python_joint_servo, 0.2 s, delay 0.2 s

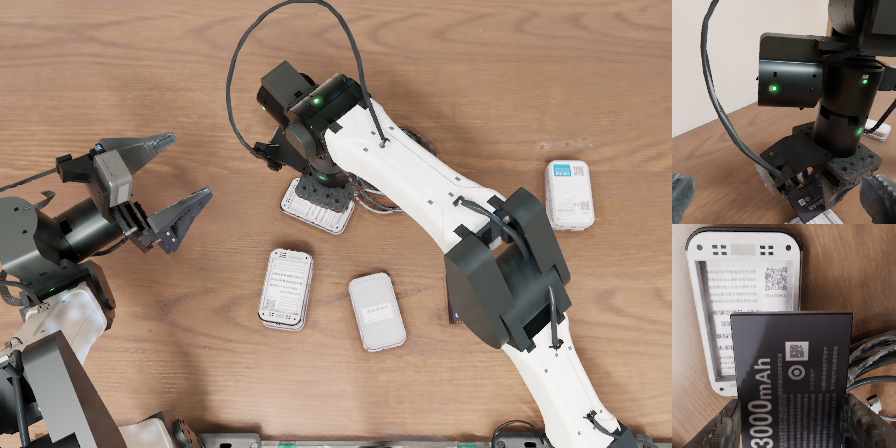R joints 42 136 120 -71 4 -25, 365 52 67, 9 -4 -100, 91 -40 10, 47. L joints 27 86 28 61 82 -4, 322 227 228, 57 -82 0, -82 -57 2, 75. Camera 26 38 890, 33 2 -95, 0 -100 -2
right.servo_j([0.733, 2.377, 2.094, -1.243, 0.078, -0.437])
right.gripper.move(0.047)
left.servo_j([0.463, 1.504, 0.481, 1.069, 1.429, -0.069])
left.gripper.move(0.075)

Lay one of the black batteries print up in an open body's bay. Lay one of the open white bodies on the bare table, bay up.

right.servo_j([0.755, 2.401, 2.088, -1.215, 0.080, -0.407])
right.gripper.move(0.040)
left.gripper.move(0.076)
